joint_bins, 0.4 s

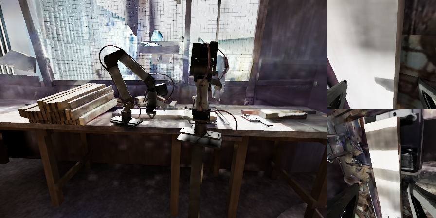R joints 7 55 53 -56 -2 87, 240 -193 198, 52 10 -85, -84 -16 -53, 64. L joints -49 70 29 -40 -24 25, 176 137 42, 39 17 -90, -86 -28 -43, 90. Camera -741 -364 356, 88 40 -27, 42 -91 0

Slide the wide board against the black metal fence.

128 128 128 128 128 128 184 153 132 135 154 120 154 255
